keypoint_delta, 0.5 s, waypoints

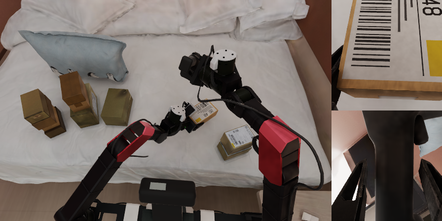R 82 488 499, -45 27 85, -40 79 -47, 44. L 129 792 446, 72 44 54, 58 4 -81, 84. Camera 919, -2 85 52, 100 2 0

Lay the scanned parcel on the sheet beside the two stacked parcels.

R500500500482534479518465520 L550541499488497499551504443
